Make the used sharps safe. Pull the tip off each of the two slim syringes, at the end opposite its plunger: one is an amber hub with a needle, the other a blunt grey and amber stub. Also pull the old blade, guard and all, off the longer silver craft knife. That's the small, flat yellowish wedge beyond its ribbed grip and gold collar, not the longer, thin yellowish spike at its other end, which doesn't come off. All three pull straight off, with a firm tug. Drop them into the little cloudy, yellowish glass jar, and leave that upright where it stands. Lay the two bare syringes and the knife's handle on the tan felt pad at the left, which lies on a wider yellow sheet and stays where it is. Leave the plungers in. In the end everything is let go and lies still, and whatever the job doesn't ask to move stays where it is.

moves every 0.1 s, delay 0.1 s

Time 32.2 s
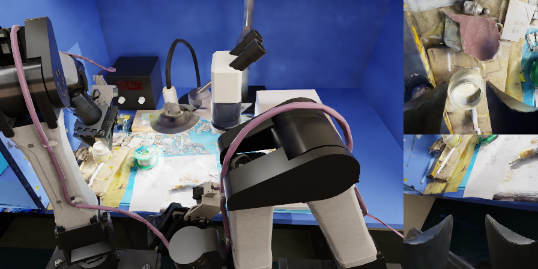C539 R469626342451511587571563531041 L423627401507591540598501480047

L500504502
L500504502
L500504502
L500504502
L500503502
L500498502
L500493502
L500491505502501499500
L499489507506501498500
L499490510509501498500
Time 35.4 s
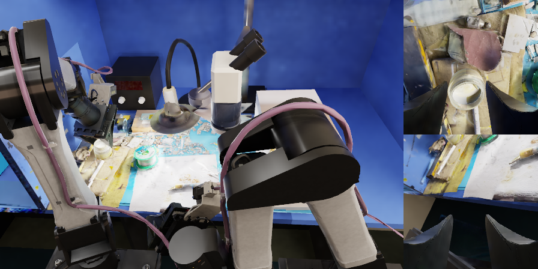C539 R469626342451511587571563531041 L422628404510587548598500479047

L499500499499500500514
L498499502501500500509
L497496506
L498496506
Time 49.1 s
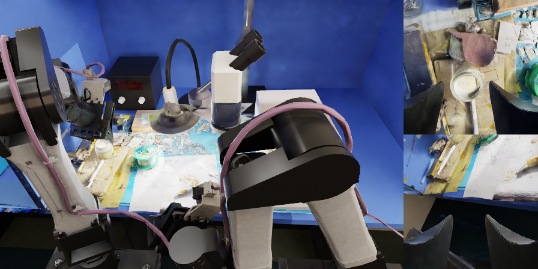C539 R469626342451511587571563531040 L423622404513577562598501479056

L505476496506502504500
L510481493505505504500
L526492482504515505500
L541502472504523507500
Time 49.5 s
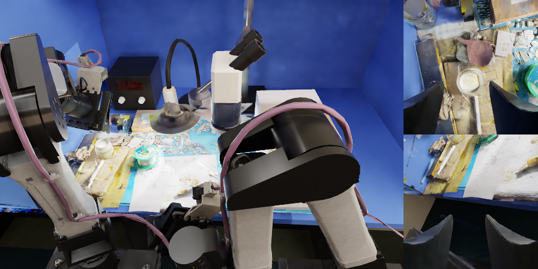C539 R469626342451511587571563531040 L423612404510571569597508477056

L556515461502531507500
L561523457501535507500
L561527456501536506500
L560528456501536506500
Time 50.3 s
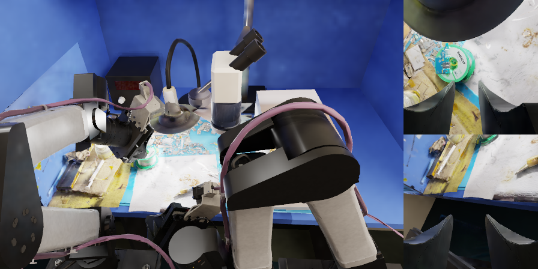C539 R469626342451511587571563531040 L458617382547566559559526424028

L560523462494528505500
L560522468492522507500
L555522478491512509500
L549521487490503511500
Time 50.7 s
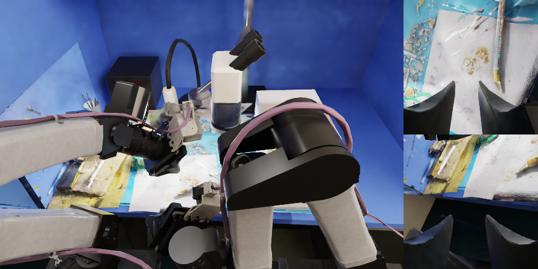C539 R469626342451511587571563531040 L481620371562568538526527407028

L532518496492496510500
L518518500494493509500
L504514501496492507500
L499510500497494505500
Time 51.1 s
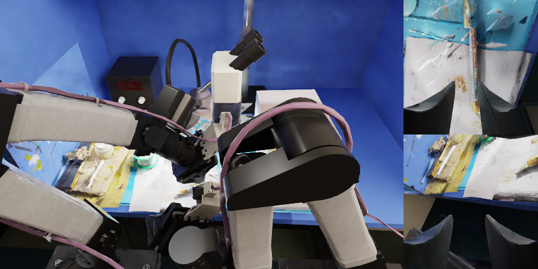C539 R469626342451511587571563531040 L493626368557577529519522404028

L498505500499495503500
L499504500499497502500
L499505499499498502500
L499504499
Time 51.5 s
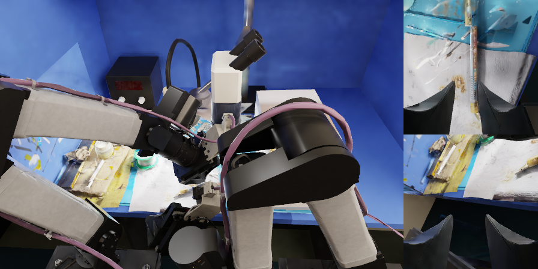C539 R469626342451511587571563531040 L493627369555578530522521405028

L499504499
L499502499
hold
hold
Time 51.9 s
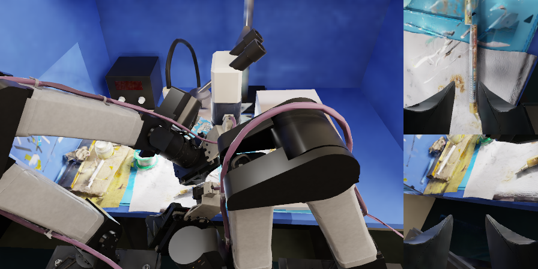C539 R469626342451511587571563531040 L493628369553579530523521405028

hold
L499505499499500501500
L499508498498499502500
L498515497496499503500
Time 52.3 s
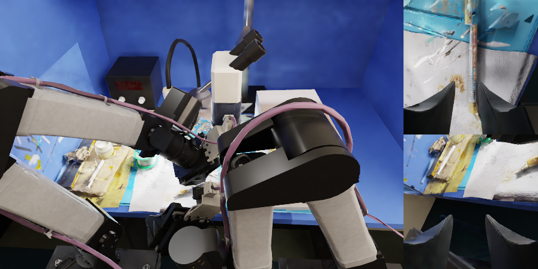C539 R469626342451511587571563531040 L493628369553579530523521405028

L497520497495499504500
L497519497494499504500
L497517497495500504500
L498512498496500503500
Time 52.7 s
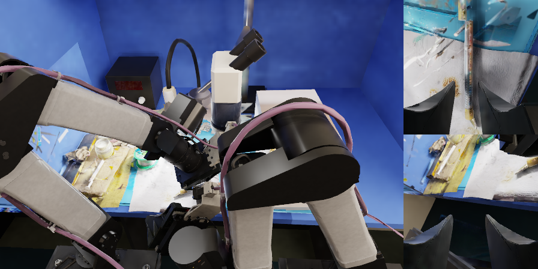C539 R469626342451511587571563531040 L493634368549583526523517404028

L499507500
L498507498
L497506497
L496506497
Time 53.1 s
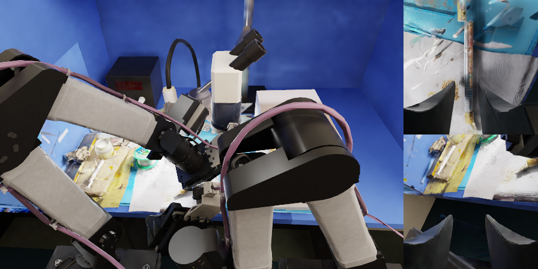C539 R469626342451511587571563531040 L493634369549584526523516404028

L496506497
L496506497
L496506497
L496506497
L496506496
L496506497498500502472
L496506497498500502472
L497505497499500501489
L497505497499500501492
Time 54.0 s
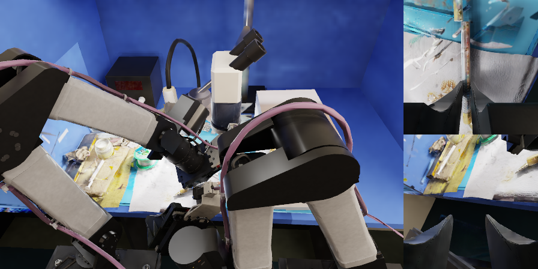C539 R469626342451511587571563531040 L493635368548584525523516404009

L496505497499500501492
L496505496498500501492
L496495495501500499492
L495486493503501497492
L480479480503498494492
L469473472503495491492
L461479474500485489492
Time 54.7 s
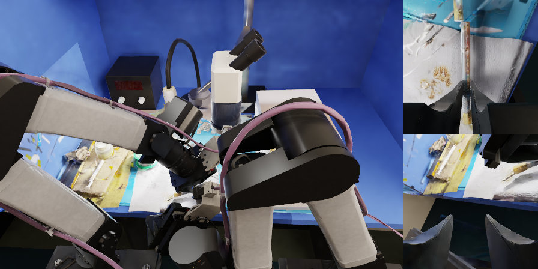C539 R469626342451511587571563531040 L488633363548584526524515404009

L460487480496477489492
L466493492493469489492
L473491501493466489492
L479487510494463488492
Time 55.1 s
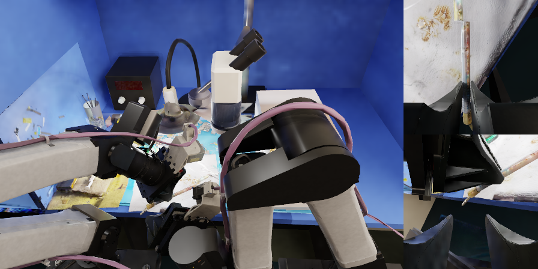C539 R469626342451511587571563531040 L473629357547581536550510414009

L479486513494462488492
L479483518496460487492
L478479521498460487492
L478475524500460487492
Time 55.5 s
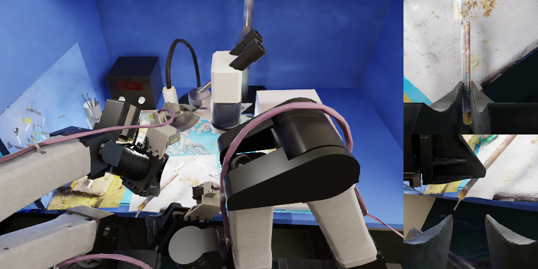C539 R469626342451511587571563531040 L465628360538580547580497440009

L478471527501460486492
L478469530503460485492
L477470530503460485492
R497497507499498501500 L477471530503460483492
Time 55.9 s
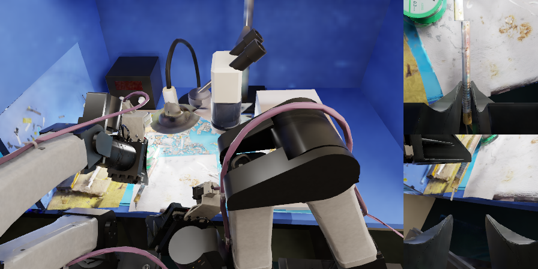C539 R469626342451511587571563531040 L458624366525578557596485478009

R493494515499497501500 L476471531504460482492
R486486531498492503500 L475472532505462480492
R479477543498488505500 L476474532506463478492
R472468549499483508500 L478476532507466476492
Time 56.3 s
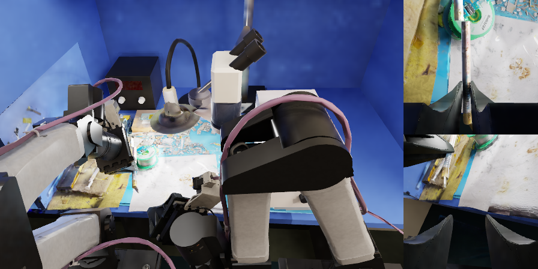C539 R469625350452513587571564530040 L449620374513575564593469518009

R467465546500478509500 L482477531508470474492
R468473532501479507500 L488478527508477476492
R470478519502483506500 L494480522508484479492
R477484504503487504500 L499482515506492486492
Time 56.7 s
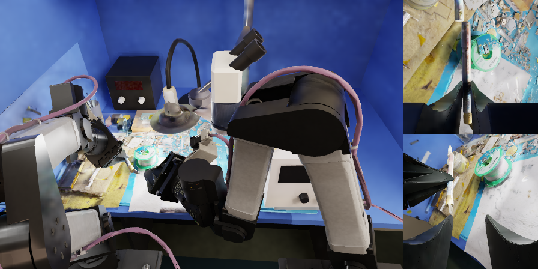C539 R463619369443511581562570535040 L443619382507571570574449545009

R484490498502491502500 L501483510506496492492
R492496498501495500500 L501485508505499496492
R494496500501497500500 L500484507505499498492
R495496501 L499485507505499499492
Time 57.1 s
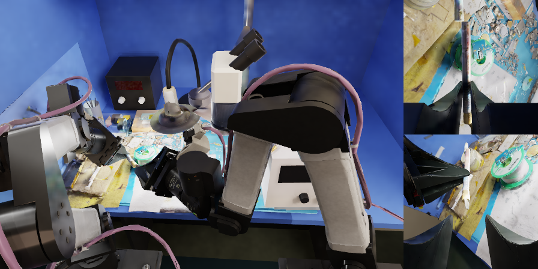C539 R459617368436509576557572540040 L443619383510570570566443548009

R495495502 L498485507505499500492
R497496502 L498485507505500500492
R498497501 L498487506505500501492
L499491504503500501492
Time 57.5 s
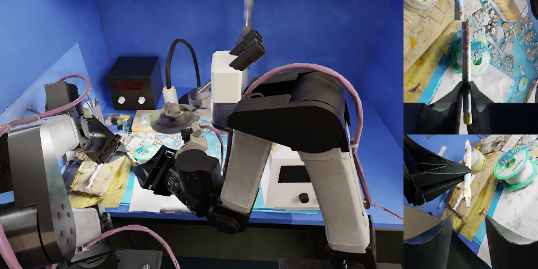C539 R458616369435508575557571541040 L443617384510569572566441547009

R499498500 L500496502
R500498500
hold
hold
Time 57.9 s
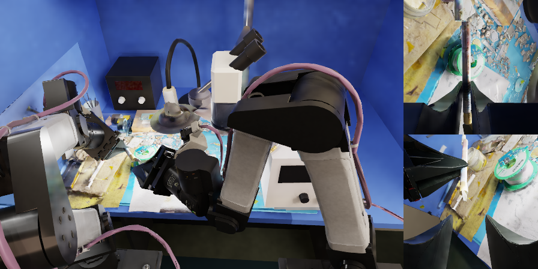C539 R458616369435509575557571541040 L443615385510567574566440546009

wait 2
R500496502
R500493505
R498489511
R495484515
R493486514
R492490511
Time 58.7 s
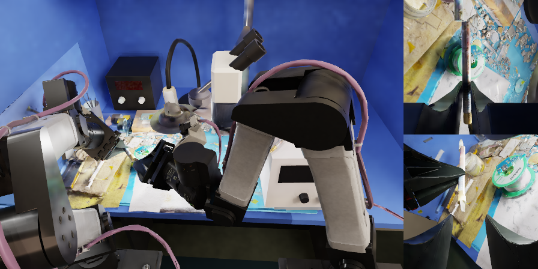C539 R457615372436510576558571540040 L442615385509567574566440546009

R494494507
R495497505
R497500502
R498502501
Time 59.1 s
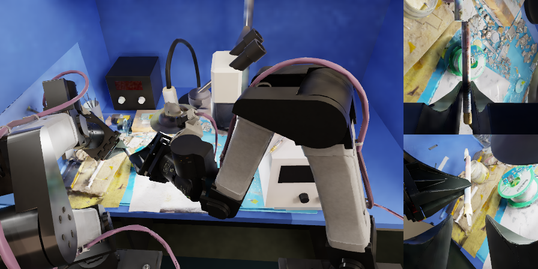C539 R455612375435508576556572541040 L442615385509567574566440546009

R500503500
R500503500
R500503500
R500503501
R500503501
R500503501
R500503500
R500503500
R500503500
R500502500
R500503500
R500502500
hold
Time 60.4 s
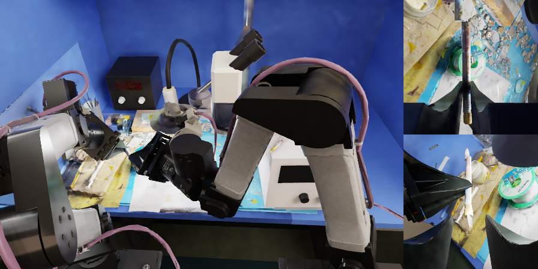C539 R455612375435508575556571541040 L442615385509567574566440546009

hold
hold
R500500500500500500460
R500500500500500500460
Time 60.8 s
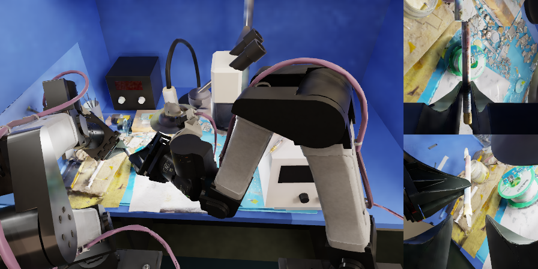C539 R455612375435508575557571541029 L442615385509567574566440546009

R500500500500500500483
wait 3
R502500497 L499500502
R504500495 L497500504
R508501489 L494499508
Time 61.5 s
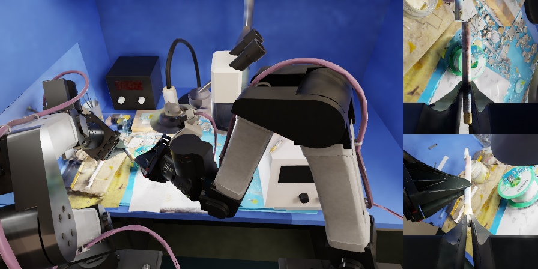C539 R455613375435508575557571541005 L442615385510567573565440546009

R512501483 L491499512
R516501479 L488497515
R516500474 L481493519504498504492
R513497473 L475489521506496507492
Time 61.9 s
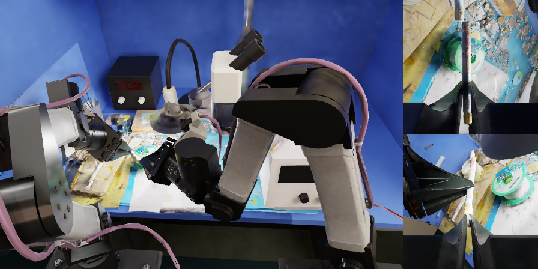C539 R458614374437508577558571540005 L446618385520570568563437546009

R511497473 L468487523507493510492
R506497476500496501496 L467487519509494515492
R504492489501499503496 L489500500503502512492
R503491493 L500508488503510517492
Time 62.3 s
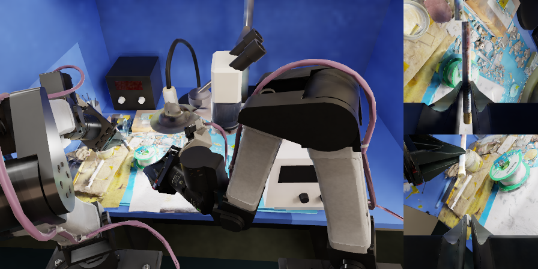C539 R461615369435509576558570541005 L440614392513566574566439544009

R503493493 L506508482505516522492
R503494493 L514515475503523525492
R503494492 L518522472500528526492
R503494495 L515527472498530528492
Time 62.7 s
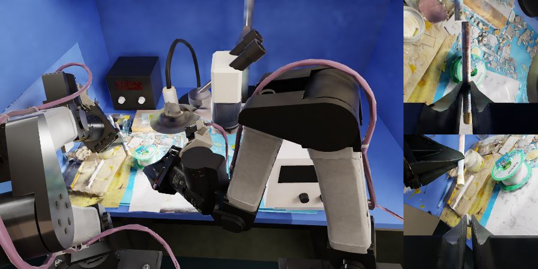C539 R461615368435509575558570542005 L442613388512563576582450528009

R502494498 L510528473497531529492
R502497500 L495526476497527532492
L483524478498524535492
L467524483495518538492
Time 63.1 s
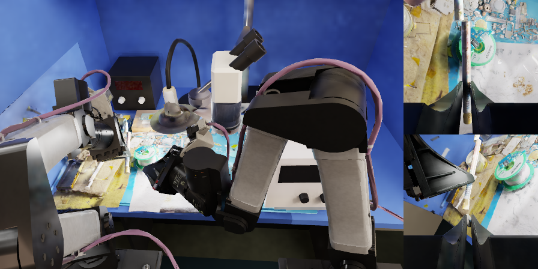C539 R461613367435507575557571542005 L445617381515568571597475503009

L456525486492515540492
R498502503500499497496 L458531492487511532492
R496505505500499493496 L464536497483509524492
R492509512502498487496 L475531501485506515492
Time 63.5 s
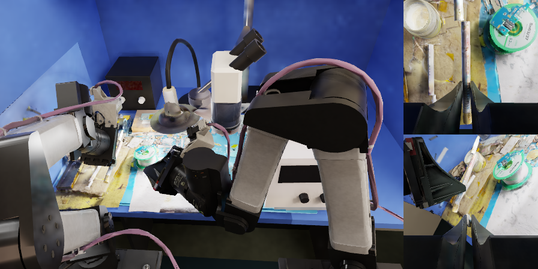C539 R462614367435510576559570541005 L435624379502577564599507488009

R486507519504498483496 L483521504490504510492
R486502519505497485496 L489510506496503506492
R489497517505497488496 L493507505498502504492
R492494513505497494496 L496504502499501503492
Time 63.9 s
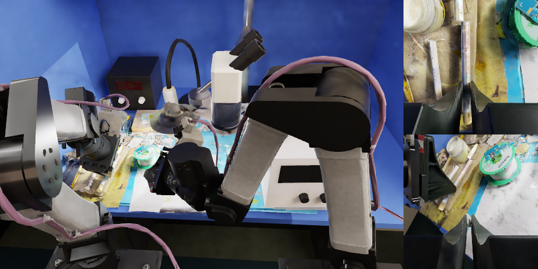C539 R460620370438522575570558542005 L431632380498584553598513483009

R493492509504497498496 L496502502
R494493508503498500496 L497500501
R495493507 L497500501
R495493507 L497500501
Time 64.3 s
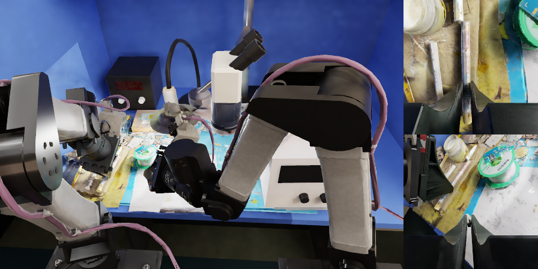C539 R459620371437523574572553544005 L430633380497585553597514483009

R495494507 L497500501
R495495506 L498500501
R497498503
hold
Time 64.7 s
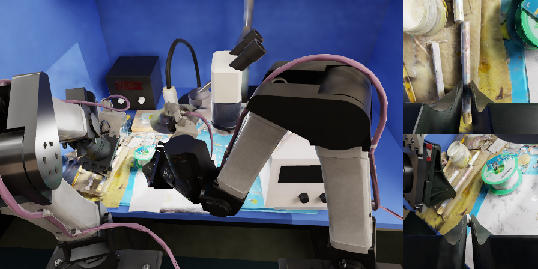C539 R458618372437521574571554545005 L430633380496585553597515482009

R500502500
R500502500
R500502500
R500502500
R500502500
R500502500
R500502500
R501502500
R501502500
R501502500
R501502500
R500502500
R500502500
R500502500
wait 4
L499503500
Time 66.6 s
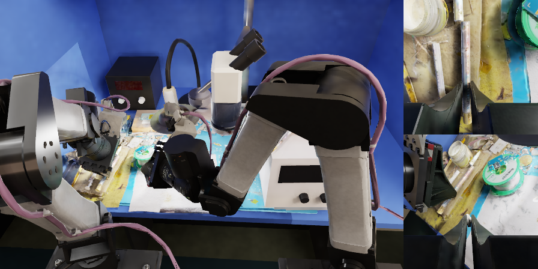C539 R458618373436521574571554546005 L430633380496585553597516482009

L498505500
L499505498
L500505496
L500504495
